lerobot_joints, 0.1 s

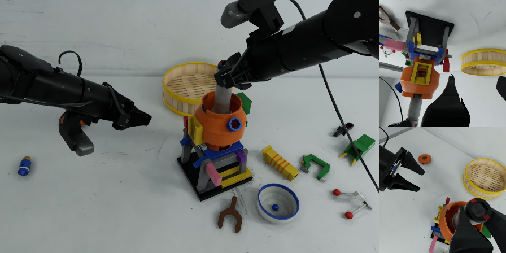R joints 22 97 -88 24 39 -33, 424 -51 267, 55 53 -64, 70 -71 1, 30. L joints -5 103 -75 -58 46 -102, 433 122 171, 42 -64 -64, 78 62 -11, 63. Camera 14 19 515, 74 -1 -67, 0 -100 1
{"right_j1.pos": 22.3, "right_j2.pos": 97.1, "right_j3.pos": -87.9, "right_j4.pos": 24.2, "right_j5.pos": 38.6, "right_j6.pos": -33.1, "right_grip.pos": 30, "left_j1.pos": -4.9, "left_j2.pos": 103.0, "left_j3.pos": -74.7, "left_j4.pos": -57.9, "left_j5.pos": 45.9, "left_j6.pos": -101.8, "left_grip.pos": 63}

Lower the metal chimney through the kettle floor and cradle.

{"right_j1.pos": 22.2, "right_j2.pos": 97.1, "right_j3.pos": -85.9, "right_j4.pos": 25.5, "right_j5.pos": 36.5, "right_j6.pos": -34.5, "right_grip.pos": 27, "left_j1.pos": -4.9, "left_j2.pos": 103.0, "left_j3.pos": -74.7, "left_j4.pos": -57.9, "left_j5.pos": 45.9, "left_j6.pos": -101.8, "left_grip.pos": 63}
